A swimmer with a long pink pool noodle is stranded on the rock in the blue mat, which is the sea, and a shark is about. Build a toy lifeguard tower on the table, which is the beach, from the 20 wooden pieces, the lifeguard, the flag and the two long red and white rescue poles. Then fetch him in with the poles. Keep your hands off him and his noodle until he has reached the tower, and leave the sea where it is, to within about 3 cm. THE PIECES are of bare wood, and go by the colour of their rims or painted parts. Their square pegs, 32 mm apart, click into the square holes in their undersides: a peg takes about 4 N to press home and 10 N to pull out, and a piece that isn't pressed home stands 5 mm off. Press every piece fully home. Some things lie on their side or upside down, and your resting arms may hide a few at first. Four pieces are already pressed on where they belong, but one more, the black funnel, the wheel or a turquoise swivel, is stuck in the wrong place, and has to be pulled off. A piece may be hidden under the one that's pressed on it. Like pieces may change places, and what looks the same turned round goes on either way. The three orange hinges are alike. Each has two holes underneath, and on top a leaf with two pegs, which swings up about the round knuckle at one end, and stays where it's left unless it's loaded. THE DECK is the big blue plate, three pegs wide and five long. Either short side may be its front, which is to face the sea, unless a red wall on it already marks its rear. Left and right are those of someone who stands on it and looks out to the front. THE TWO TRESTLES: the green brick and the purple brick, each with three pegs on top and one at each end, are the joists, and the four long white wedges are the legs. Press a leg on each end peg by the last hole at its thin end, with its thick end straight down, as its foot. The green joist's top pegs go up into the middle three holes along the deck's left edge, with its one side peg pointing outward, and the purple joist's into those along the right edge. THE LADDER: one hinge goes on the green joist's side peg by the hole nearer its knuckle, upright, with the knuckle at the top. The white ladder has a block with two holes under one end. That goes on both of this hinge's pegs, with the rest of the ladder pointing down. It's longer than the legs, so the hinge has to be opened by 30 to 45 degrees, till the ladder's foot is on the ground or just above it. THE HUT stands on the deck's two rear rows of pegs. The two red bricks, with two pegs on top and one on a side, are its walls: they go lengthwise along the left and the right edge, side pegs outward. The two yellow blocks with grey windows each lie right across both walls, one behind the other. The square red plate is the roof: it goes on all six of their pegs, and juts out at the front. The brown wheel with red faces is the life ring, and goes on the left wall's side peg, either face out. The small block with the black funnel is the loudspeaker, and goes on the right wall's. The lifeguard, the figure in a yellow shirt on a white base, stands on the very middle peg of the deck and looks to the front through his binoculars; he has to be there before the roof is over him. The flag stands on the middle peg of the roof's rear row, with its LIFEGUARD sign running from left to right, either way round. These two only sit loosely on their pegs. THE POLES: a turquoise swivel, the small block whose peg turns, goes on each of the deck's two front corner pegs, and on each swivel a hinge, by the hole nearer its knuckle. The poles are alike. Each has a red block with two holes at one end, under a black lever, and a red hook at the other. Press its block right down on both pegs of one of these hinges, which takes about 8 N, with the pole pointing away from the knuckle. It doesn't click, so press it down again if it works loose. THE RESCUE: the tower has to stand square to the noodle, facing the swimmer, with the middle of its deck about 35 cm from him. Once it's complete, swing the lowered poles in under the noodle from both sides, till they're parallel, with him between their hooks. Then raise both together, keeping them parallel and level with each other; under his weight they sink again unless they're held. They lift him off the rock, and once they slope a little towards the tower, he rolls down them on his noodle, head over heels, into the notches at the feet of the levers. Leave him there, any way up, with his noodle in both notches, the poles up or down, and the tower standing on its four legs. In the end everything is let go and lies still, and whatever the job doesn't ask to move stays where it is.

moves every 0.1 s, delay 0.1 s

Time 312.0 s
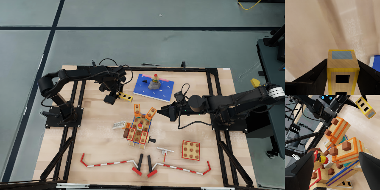C565 R524703323408539511538574556054 L466740363530595496533494594031

R499500503498503501500 L496488508504501498490
R499500503498502501500 L496488509504501498490
R499500502499502502500 L495488510505501498490
R499501501 L496489509505501498490
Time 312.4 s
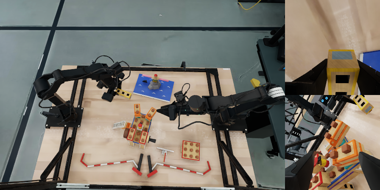C565 R523703324408537513538576553054 L464734366533594501535487593031

R498501503499503502500 L497491511506502497490
R498500504497504503500 L499491513507503496490
R498500505497504503500 L499491513508503495490
R498499504497504503500 L499492512508503495490
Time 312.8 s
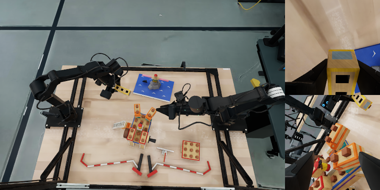C565 R523703325407534516537578550054 L464731370537593507537478590031

R498500505498504503500 L503494513509504495490
R499500505497505504500 L506494512510504495490
R499500505497505504500 L508494512510504494490
R499500504498503503500 L506496508506503496490
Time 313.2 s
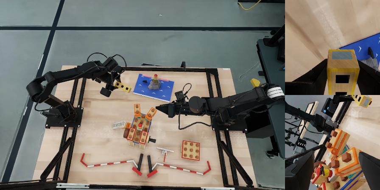C565 R522702327407530520536582545054 L465729375545588516539464585031

R499500504498503503500 L507496507506503496490
R499500504497504503500 L509495508508504495490
R499499505496505504500 L511494510510505494490
R500500504497503503500 L507496507507503496490
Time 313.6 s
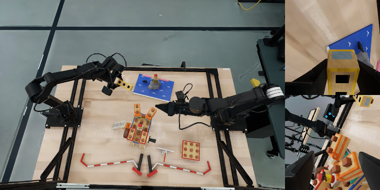C565 R521702329407527524534585540054 L468727378552583522541454579031

R499500504498503503500 L508495506506503496490
R500500504497504504500 L510494506508504495490
R500500505497505504500 L512493507509504494490
R500501504498503503500 L509495504506503496490
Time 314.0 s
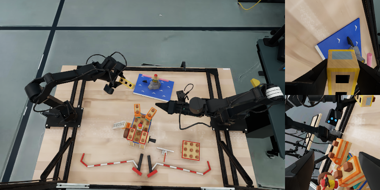C565 R521701330407522528531589534054 L472725381559575528541441570031

R500500504498503503500 L509495504506503496490
R500500505497503503500 L510493505508504495490
R500499506496504504500 L512492505510504494490
R500500504497503503500 L508495503507503496490
